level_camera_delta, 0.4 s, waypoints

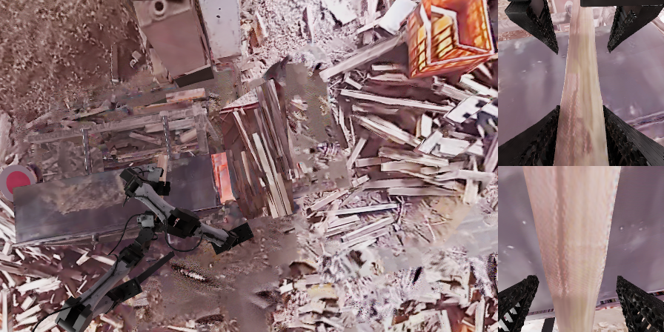R -443 1210 29, 2 100 -2, 100 -3 -7, 93. L -452 1201 -86, 5 63 77, 100 1 -7, 46. Camera 1497, 0 99 12, 100 0 0

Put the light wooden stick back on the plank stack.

R498494501502500502501 L500500500500500500454
